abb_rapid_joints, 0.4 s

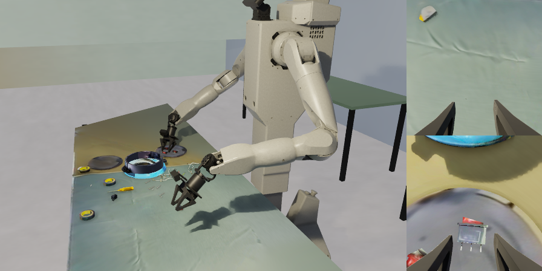R joints -7 -54 35 67 -22 -4 42, 506 -447 25, 37 48 -80, 79 -62 -1, 44. L joints -3 42 -10 -92 56 33 -22, 599 459 165, 71 13 -69, 17 -99 -1, 41. Torso joints -100. Base. Camera 796 1673 898, -23 -91 -34, -97 24 0
T_ROB_R: MoveAbsJ [-7.4,-54.1,34.8,67.1,-22.2,-4.3,41.8], vmax, fine, tool0;
T_ROB_R: g_MoveTo 43.7;
T_ROB_L: MoveAbsJ [-2.9,42.2,-9.7,-91.7,55.7,33.4,-21.7], vmax, fine, tool0;
T_ROB_L: g_MoveTo 40.7;
Set_torso [-100.0];
Set_base [0.0,0.0,0.0];

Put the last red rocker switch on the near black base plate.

T_ROB_R: MoveAbsJ [-7.0,-59.0,33.9,75.6,-22.2,-8.5,43.2], vmax, fine, tool0;
T_ROB_R: g_MoveTo 45.5;
T_ROB_L: g_MoveTo 41.7;
Set_base [0.0,-0.1,0.0];
